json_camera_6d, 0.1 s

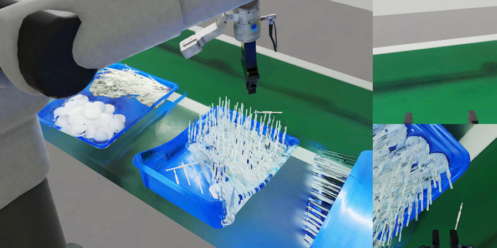R 153 -90 958, 15 75 65, -10 -64 76, 13. L -170 -255 1180, 67 -16 72, 70 45 -55, 70. Camera 634, 1 -79 -62
{"right": {"position": [0.153, -0.090, 0.958], "rotation": [-0.983, 0.180, 0.026, -0.097, -0.641, 0.761], "gripper": 0.013}, "left": {"position": [-0.170, -0.255, 1.180], "rotation": [0.234, -0.880, -0.414, 0.702, 0.448, -0.553], "gripper": 0.070}}

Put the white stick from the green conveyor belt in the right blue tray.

{"right": {"position": [0.164, -0.084, 0.979], "rotation": [-0.982, 0.181, 0.049, -0.080, -0.642, 0.763], "gripper": 0.014}, "left": {"position": [-0.170, -0.255, 1.180], "rotation": [0.234, -0.880, -0.414, 0.702, 0.448, -0.553], "gripper": 0.070}}
